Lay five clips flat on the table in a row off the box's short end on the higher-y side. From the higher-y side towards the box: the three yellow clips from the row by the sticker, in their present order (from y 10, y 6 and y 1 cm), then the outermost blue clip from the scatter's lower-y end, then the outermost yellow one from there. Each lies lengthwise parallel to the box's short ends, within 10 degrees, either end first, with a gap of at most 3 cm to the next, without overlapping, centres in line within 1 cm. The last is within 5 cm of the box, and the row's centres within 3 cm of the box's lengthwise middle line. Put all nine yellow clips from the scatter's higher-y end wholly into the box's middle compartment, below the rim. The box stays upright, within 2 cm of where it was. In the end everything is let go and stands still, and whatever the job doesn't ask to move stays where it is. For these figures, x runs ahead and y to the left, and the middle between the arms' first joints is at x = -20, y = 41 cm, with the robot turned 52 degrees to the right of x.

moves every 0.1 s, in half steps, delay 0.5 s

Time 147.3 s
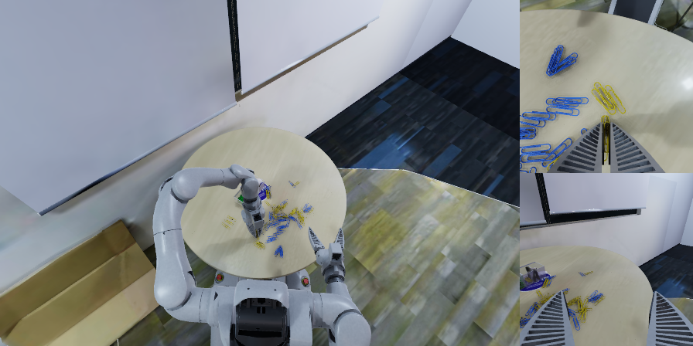C556 R572791374504534594600501496119e544752211 L500829381509596473405500470007e449689364

L508490506
L505498495
L505496496
L503496497
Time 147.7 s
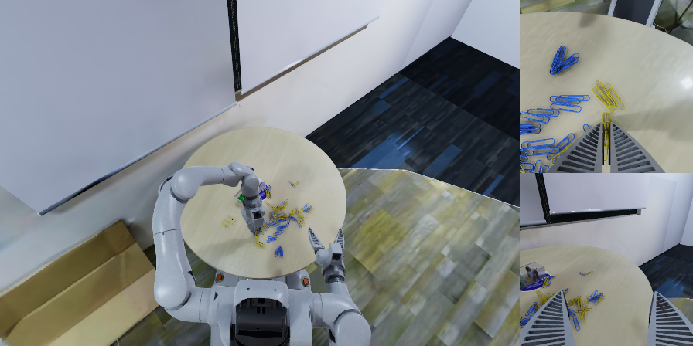C556 R572791374504534594600501496119e544752211 L501824384508596474405500470007e449688364

L503496497
L503498497
hold
hold
hold
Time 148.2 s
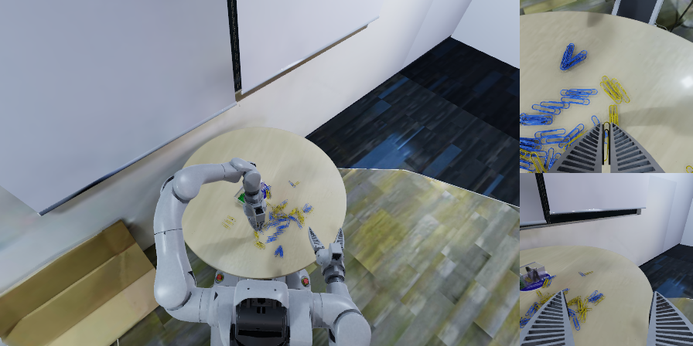C556 R572791374504534594600501496119e544752211 L502823385508596474405500470007e450688364

L503492518499496498500
L506486536
L508480556501488498500
L510478564503482495500
L505484548501486496500
L504484551501484496500
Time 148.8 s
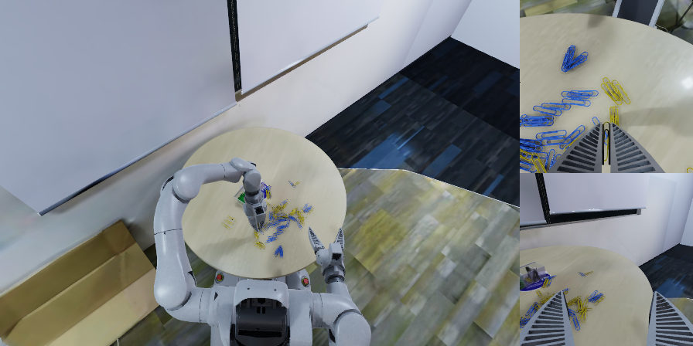C556 R572791374504534594600501496119e544752211 L503822386509596473405501469007e451689364

L507480560503480495500
L508476571505476495500
L502486543503484497500
L498488544503484497500
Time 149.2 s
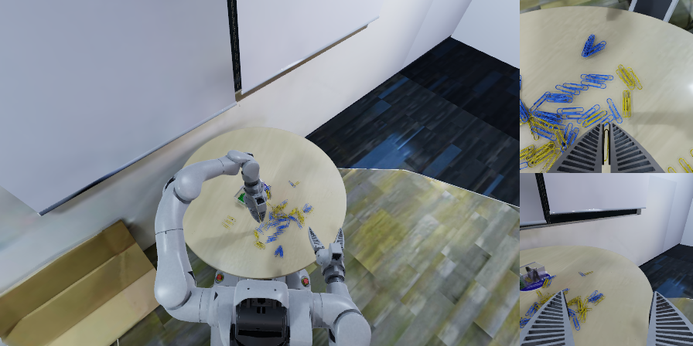C556 R572791374504534594600501496119e544752211 L505818397514596475408504461007e451691364

L502482560505478495500
L501478570504474493500
L494482573505474495500
L488486574505474495500e509510502
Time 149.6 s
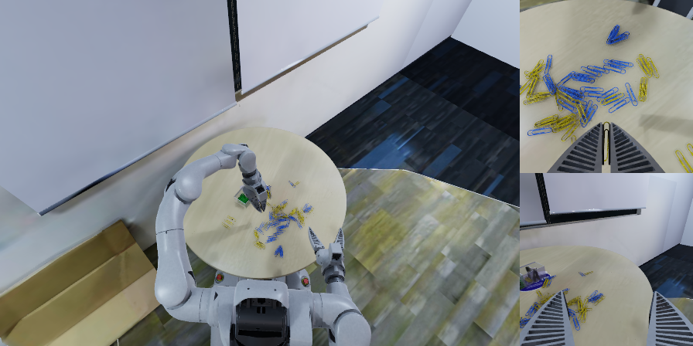C556 R572791374504534594600501496119e544752211 L506814407521596479414508450007e451693365

L487486572505474495500
L476492571507478496500
L465500566507478496500
L461504559505478496500
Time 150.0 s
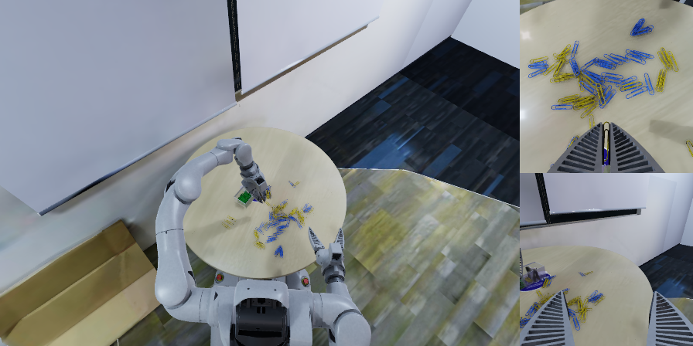C556 R572791374504534594600501496119e544752211 L507810420528595486423513437007e451694365

L473504537503486497500
L483522521502492499500
L488534516502494499500
L491536511500494500500
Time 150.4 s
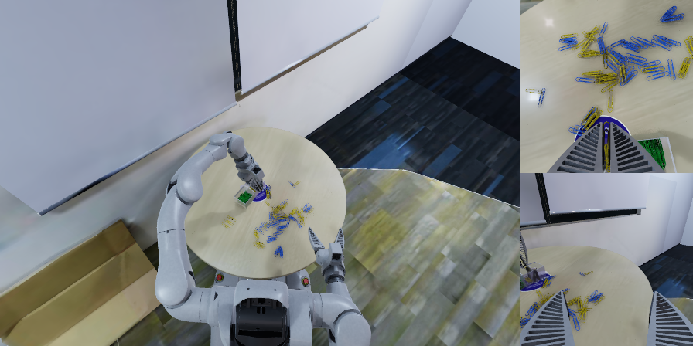C556 R572791374504534594600501496119e544752211 L503808433533594494435518426007e451697366

L490530507
L493522506
L499520502
L500518500e498504501
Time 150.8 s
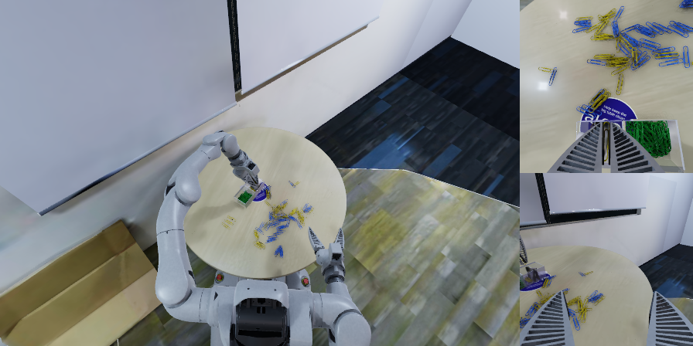C556 R572791374504534594600501496119e544752211 L499811439535594499442521422007e450700366

L499516498e496500501
L487520499e498500501
L488518501e502500499
L494514502e504500499
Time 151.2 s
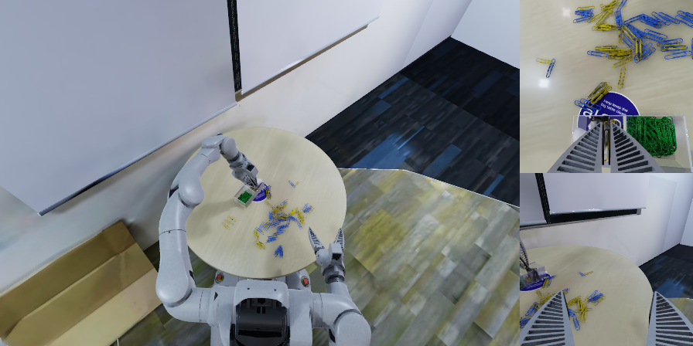C556 R572791374504534594600501496119e544752211 L498815441535594499443521421007e451705367

L501512502e504498499
L501506502
L496506499e502492499
L494504500e502490499
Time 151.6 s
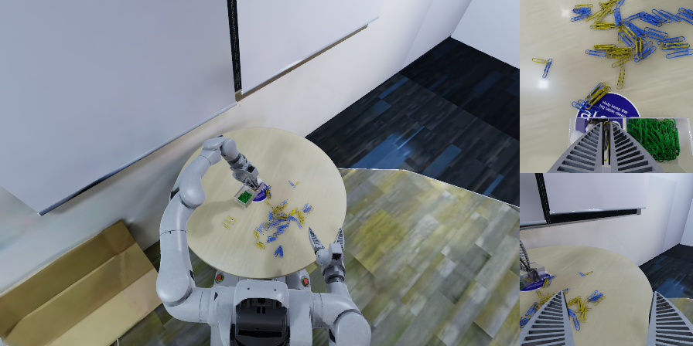C556 R572791374504534594600501496119e544752211 L498818440535594499443520421007e451707367

Le500488500
Le500488500
Le500488500
L496502501e500488500
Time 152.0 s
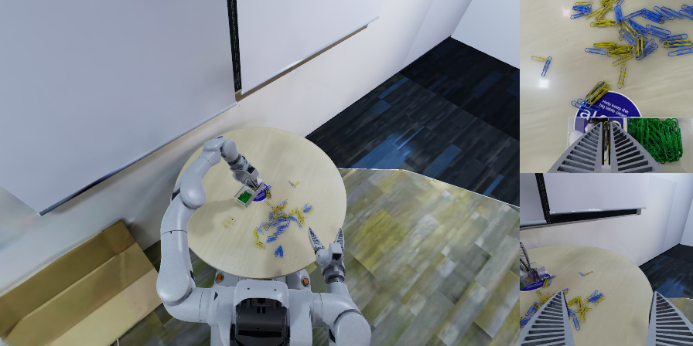C556 R572791374504534594600501496119e544752211 L498819440535594499443520421007e452708367

Le500488500
Le500488500
Le500490500
Le500490500
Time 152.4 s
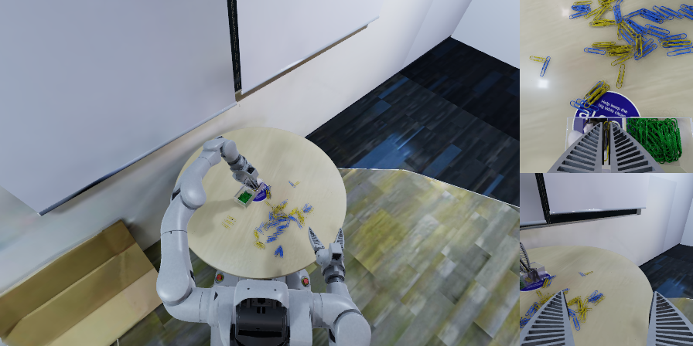C556 R572791374504534594600501496119e544752211 L498819440535594499443520421007e452708367

L500500500502500499506e490490501
L500500500502498499506e490490501
L496500501
L502496501
hold
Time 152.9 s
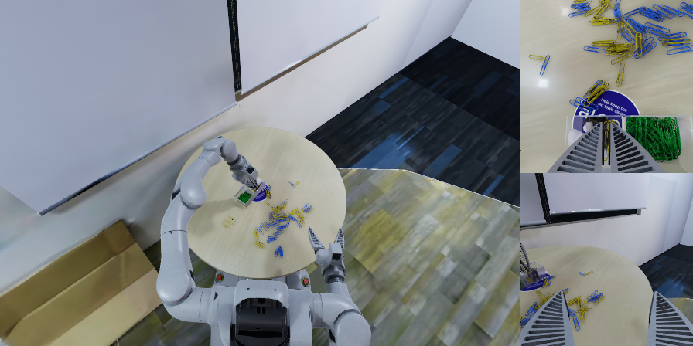C556 R572791374504534594600501496119e544752211 L498819440535594499443520421007e452708367

hold
L501478498
L499456498
L517452481498508501500
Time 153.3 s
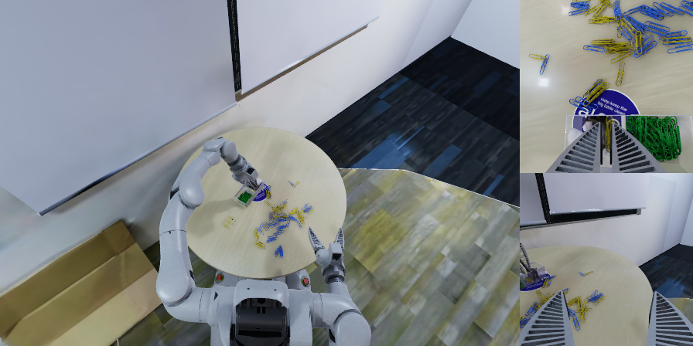C556 R572791374504534594600501496119e544752211 L498819440535594500443521421012e451706367

L530462458497516503500
L536472457497514503500
L527488449497516503500
L521502436495520505500
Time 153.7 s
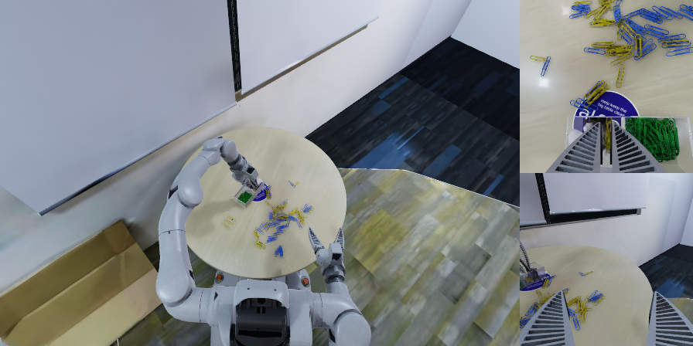C556 R572791374504534594600501496119e544752211 L498815440535594500443521420012e450703367

L519506434495520505500
L511510435497522505500
L501514429497524505500
L495514431495522505500
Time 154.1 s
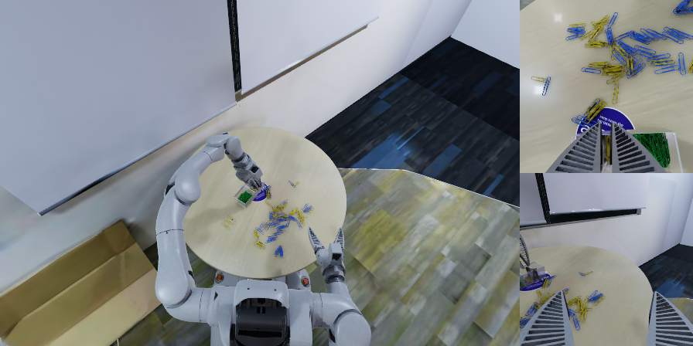C556 R572791374504534594600501496119e544752211 L504810431533594494436518426012e449697366

L491516432496522507500
L487518431498524507500
L489516432497524505500
L487516433497522505500
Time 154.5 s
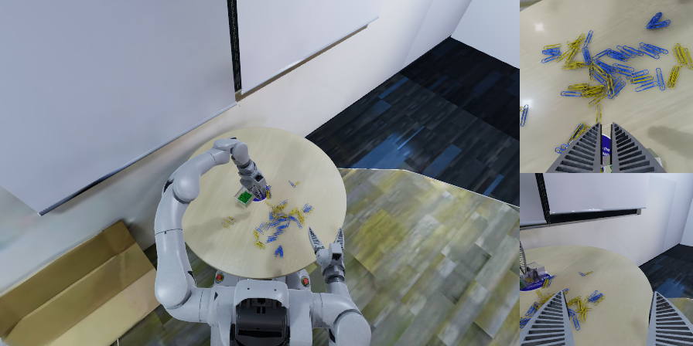C556 R572791374504534594600501496119e544752211 L507812418529595486425513436012e449693365

L484520430498522507500
L485518432498522507500
L487518439497520505500e493494498
L489518445497516505500e491496498
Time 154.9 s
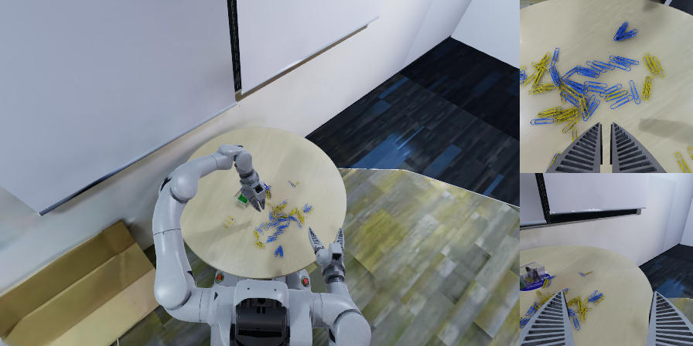C556 R572791374504534594600501496119e544752211 L505815404522595480415508448012e448689364

L488518451497512505500
L489514462499510504500
L490510474501508502500
L493514483
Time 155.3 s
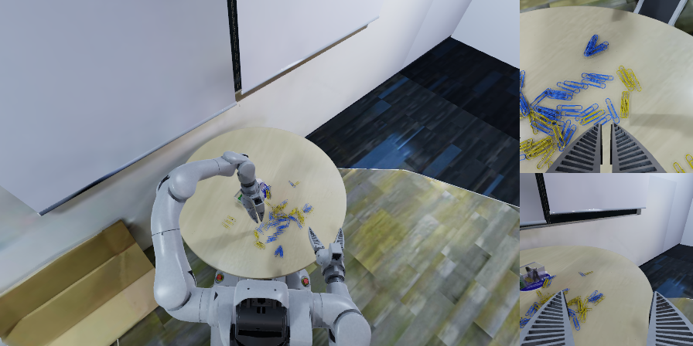C556 R572791374504534594600501496119e544752211 L502819391515596475408504460012e448687363

L493518491501504502500
L494518493
L496516493
L496514493
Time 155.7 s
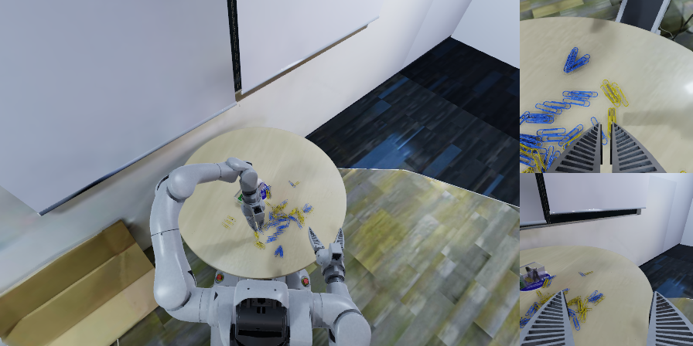C556 R572791374504534594600501496119e544752211 L501821383511596473406501467012e447686363

L494514493
L494514493501504502500
L496514493
L496510495
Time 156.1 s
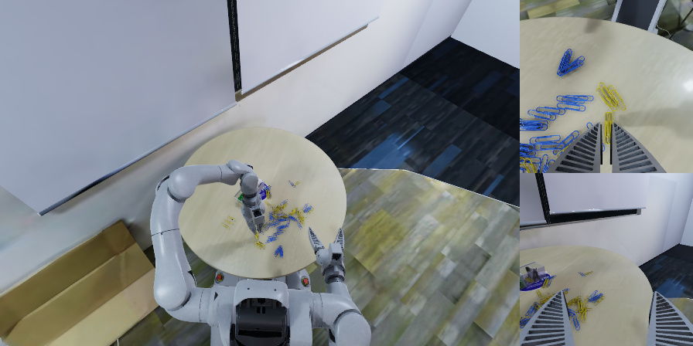C556 R572791374504534594600501496119e544752211 L501824382510596473405501468012e447687363

L495506495
L495506497
L496504499
L496504499
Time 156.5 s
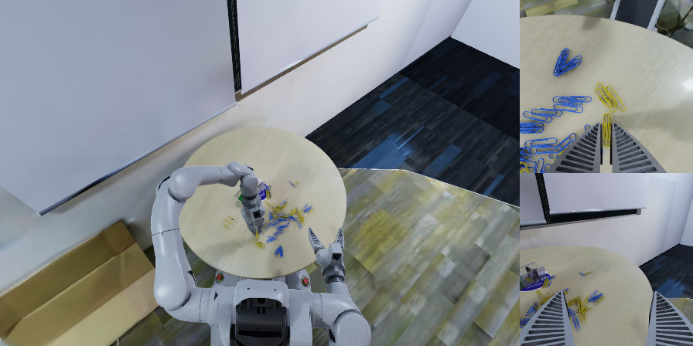C556 R572791374504534594600501496119e544752211 L501826381510596473405501469012e448688363

L496504499
hold
hold
hold
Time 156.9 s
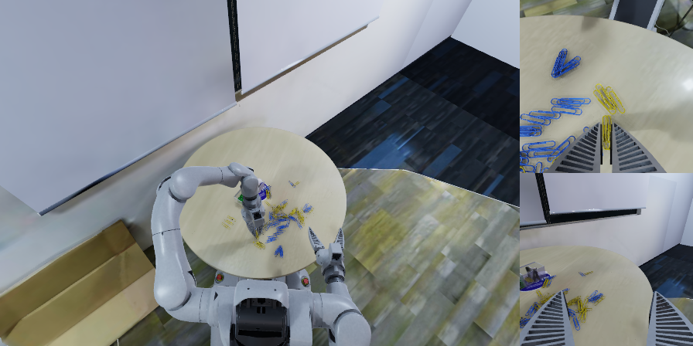C556 R572791374504534594600501496119e544752211 L500826381509596473405501469012e448688363

L500504500500498500506
L501508502500496500506
L500510500498494501500
L501508498
L502506499
L502504499
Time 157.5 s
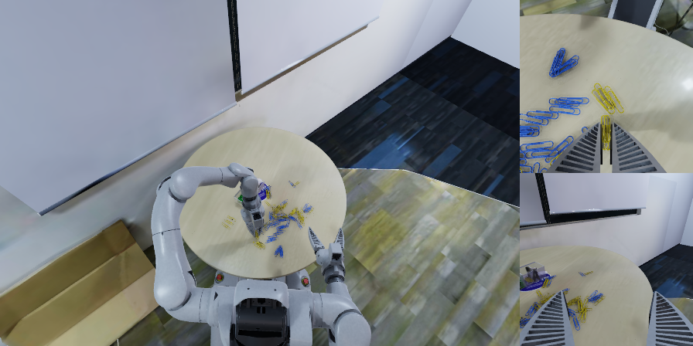C556 R572791374504534594600501496119e544752211 L500827381509596473405501469014e448688363

L501504498
L501504498
hold
hold
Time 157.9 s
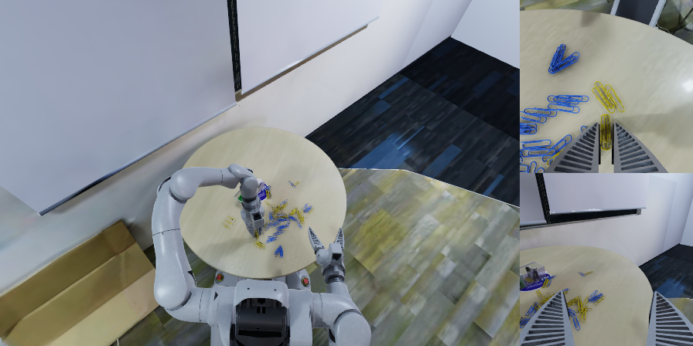C556 R572791374504534594600501496119e544752211 L500829381509596473405500467017e448689364

L502502501
hold
hold
hold
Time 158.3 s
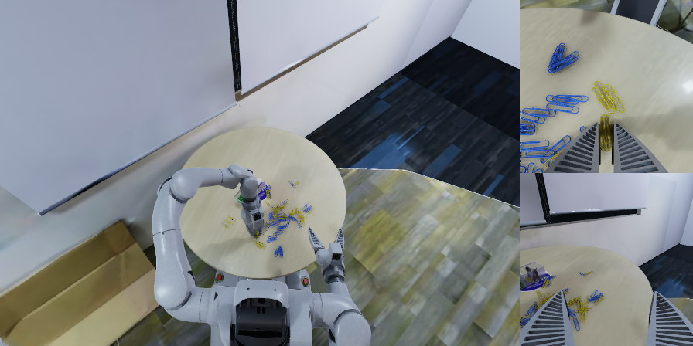C556 R572791374504534594600501496119e544752211 L500829381509596473406500467017e448690364

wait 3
L502502499500500500490
L502502499500500500490
hold
hold
L500500500
L500496500
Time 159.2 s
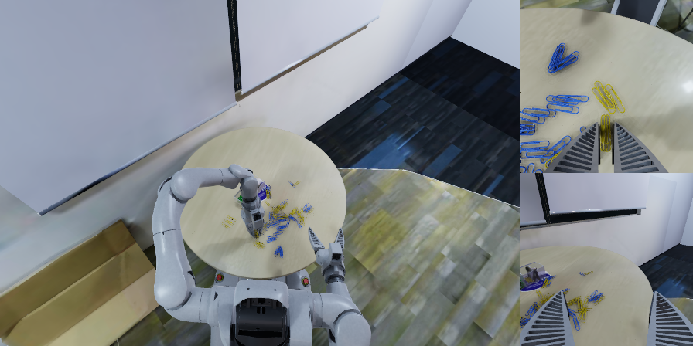C556 R572791374504534594600501496119e544752211 L500829381509596473406500467012e448690364

L501488502
L500482500
L509470518
L521460536
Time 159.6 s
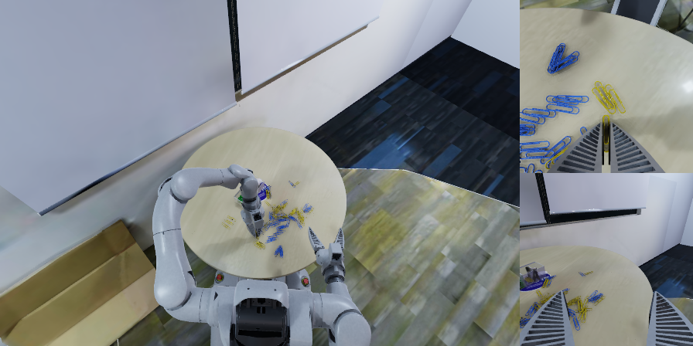C556 R572791374504534594600501496119e544752211 L500829381509596473406500467007e448690364

L518474526
L507492504
L503498495
L503498495
L503498495
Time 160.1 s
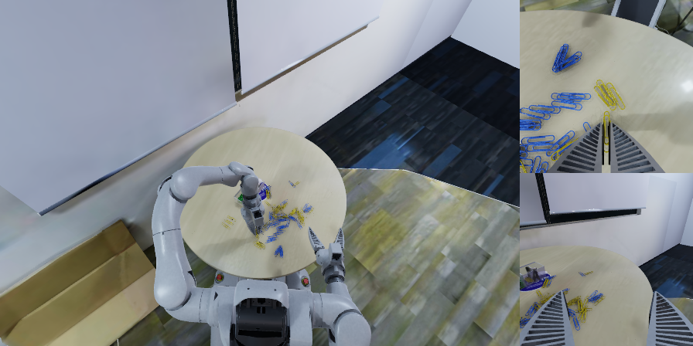C556 R572791374504534594600501496119e544752211 L501824385509596473406500467007e449689364

L503498495
L501498498
hold
hold
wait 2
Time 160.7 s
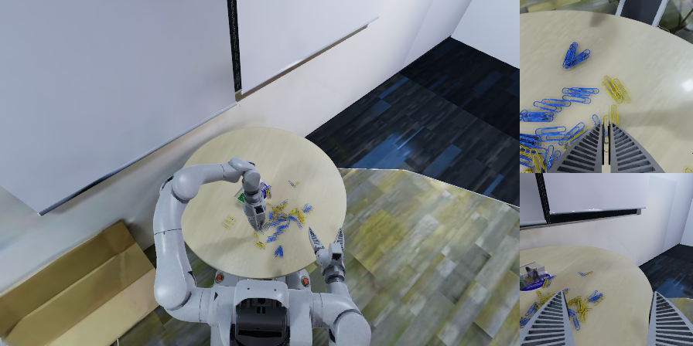C556 R572791374504534594600501496119e544752211 L502823386509596473406500467007e450689364

L503492518501498498500
L504486536501496498500
L505480555503488497500
L508478564503484497500
L504482551503488497500
L504484551505486496500
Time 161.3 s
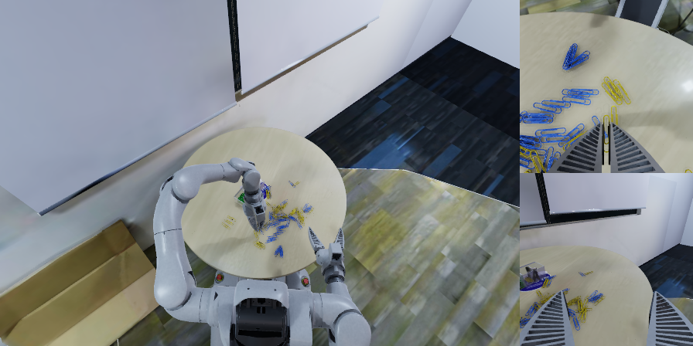C556 R572791374504534594600501496119e544752211 L502823386510596473406500467007e450689364

L507478560505480495500
L506474573507476494500
L500486546503486497500
L499486546504486499500
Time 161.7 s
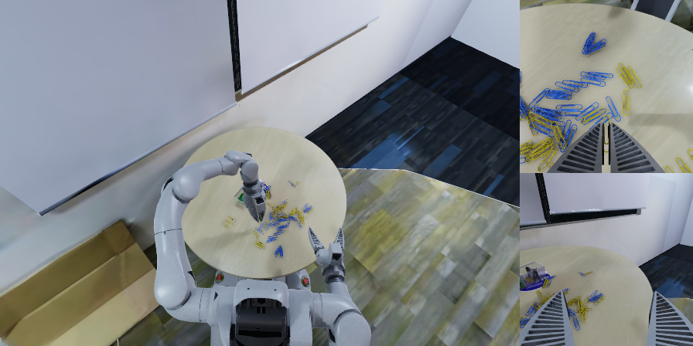C556 R572791374504534594600501496119e544752211 L503818397514596476409503459007e450690364

L500482560505480496500
L502478572507476496500
L500488544506484498500
L494490543506484498500
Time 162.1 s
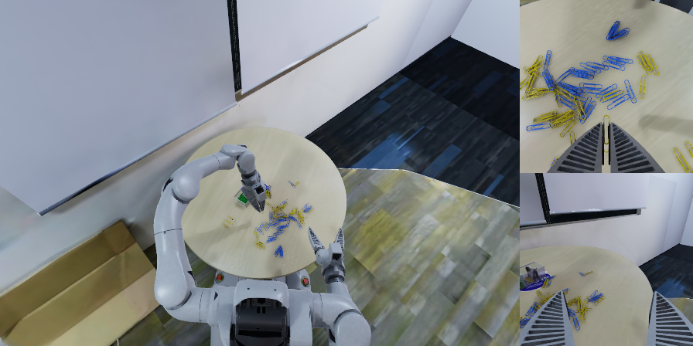C556 R572791374504534594600501496119e544752211 L505814408520596481415508448007e449691364

L490486561507480496500
L484482577507476496500e509508502
L491490548504486499500e513506501
L481500543506488498500
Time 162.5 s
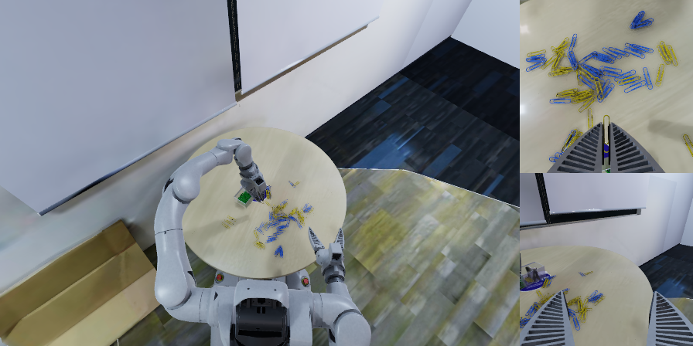C556 R572791374504534594600501496119e544752211 L505811419525596488422512438007e450692365

L469504550506484498500
L457506560506480498500
L471506537504486499500
L483520521502492499500
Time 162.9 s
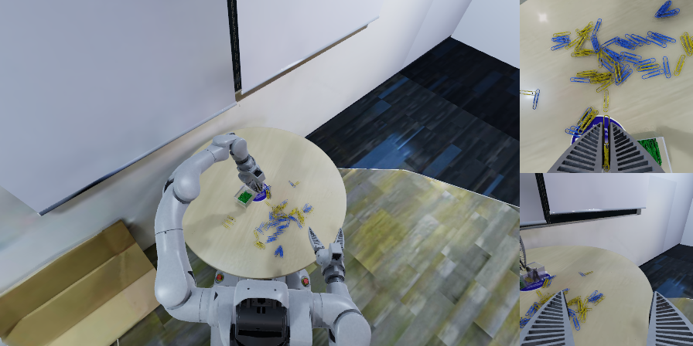C556 R572791374504534594600501496119e544752211 L503808430528596495431516430007e450693365

L487532514502494499500
L491536511
L490530507502496501500
L491522507
